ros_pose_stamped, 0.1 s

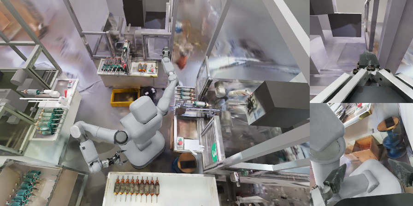R 45 -255 359, 17 87 -46, 82 -38 -42, 88. L -703 875 543, -74 66 -15, 67 75 1, 0. Camera 440 -235 1852, -39 32 -86, 63 78 0
right_pose: {position: {x: 0.0449, y: -0.2548, z: 0.3591}, orientation: {x: -0.772, y: -0.364, z: -0.309, w: 0.419}}
right_gripper: {position: 0.0882}
left_pose: {position: {x: -0.7033, y: 0.8749, z: 0.5433}, orientation: {x: -0.267, y: -0.709, z: -0.236, w: 0.609}}
left_gripper: {position: 0.0000}

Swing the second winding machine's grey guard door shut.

right_pose: {position: {x: 0.0399, y: -0.2527, z: 0.3572}, orientation: {x: -0.769, y: -0.367, z: -0.305, w: 0.426}}
left_pose: {position: {x: -0.7053, y: 0.8760, z: 0.5441}, orientation: {x: -0.267, y: -0.707, z: -0.235, w: 0.610}}
